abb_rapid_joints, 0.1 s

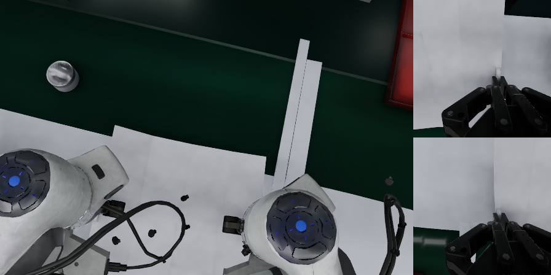R joints 23 -12 6 -152 3 139 20, 354 -105 157, -3 -1 -100, -10 99 -1, 9. L joints -13 -23 -8 -162 -5 137 -21, 324 186 158, -4 1 -100, -6 100 1, 8. Camera 346 -15 898, 20 5 -98, 24 -97 0
T_ROB_R: MoveAbsJ [23.3,-11.8,5.8,-152.0,2.6,138.9,20.3], vmax, fine, tool0;
T_ROB_R: g_MoveTo 8.6;
T_ROB_L: MoveAbsJ [-12.6,-22.6,-8.5,-161.6,-4.8,137.0,-21.4], vmax, fine, tool0;
T_ROB_L: g_MoveTo 8.4;

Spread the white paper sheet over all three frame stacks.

T_ROB_R: MoveAbsJ [23.9,-10.2,6.5,-157.2,2.4,147.3,19.5], vmax, fine, tool0;
T_ROB_R: g_MoveTo 0.0;
T_ROB_L: MoveAbsJ [-13.7,-23.6,-10.0,-169.3,-6.4,145.7,-23.6], vmax, fine, tool0;
T_ROB_L: g_MoveTo 0.4;
